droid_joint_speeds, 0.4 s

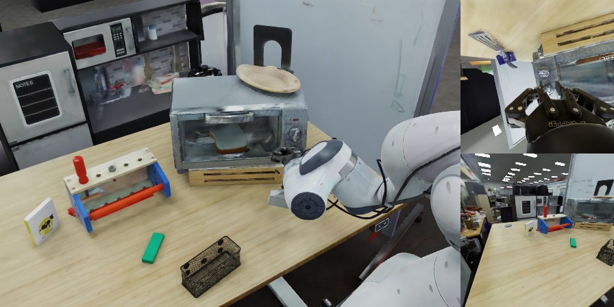R joints 3 -30 -29 -159 -137 143 147, 451 -247 155, 68 -66 -32, 73 66 18, 38. Camera -163 508 915, 59 -50 -63, -65 -76 0

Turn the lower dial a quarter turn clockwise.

[0.02, 0.08, -0.02, -0.01, -0.09, -0.03, 0.04, 0.57]
